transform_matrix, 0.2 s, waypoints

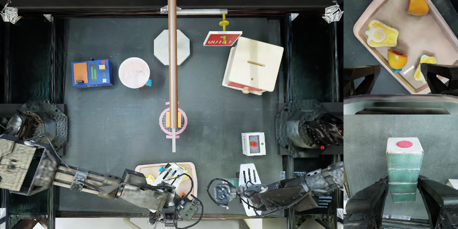R -188 -239 56, -10 4 -99, 99 8 -10, 37. L -165 22 77, -5 -5 -100, -79 61 0, 59. Camera 19 -3 861, 4 0 -100, 0 -100 0
right matrix: -0.075 0.992 -0.099 -0.188 0.996 0.079 0.044 -0.239 0.052 -0.095 -0.994 0.056; gripper: 0.037
left matrix: -0.609 -0.792 -0.046 -0.165 -0.790 0.610 -0.054 0.022 0.071 0.003 -0.997 0.077; gripper: 0.059

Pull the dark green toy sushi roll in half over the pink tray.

right matrix: -0.113 0.970 -0.216 -0.172 0.920 0.184 0.347 -0.204 0.376 -0.159 -0.913 0.069; gripper: 0.000
left matrix: -0.436 -0.878 -0.195 -0.147 -0.815 0.478 -0.327 0.033 0.381 0.016 -0.925 0.096; gripper: 0.060
